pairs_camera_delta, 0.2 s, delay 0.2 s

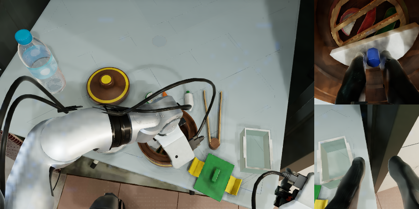R 282 149 563, 41 -50 76, 89 42 -20, 26. L 7 67 660, -5 29 96, -85 49 -19, 15. Camera 681, 0 -44 -90

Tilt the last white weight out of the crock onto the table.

R: position x=+0 y=+0 z=+0 rotation rx=+0.1 ry=+0.0 rz=+0.0 grip=+1 | L: position x=-3 y=+2 z=-23 rotation rx=+12.4 ry=+8.0 rz=-3.6 grip=-15
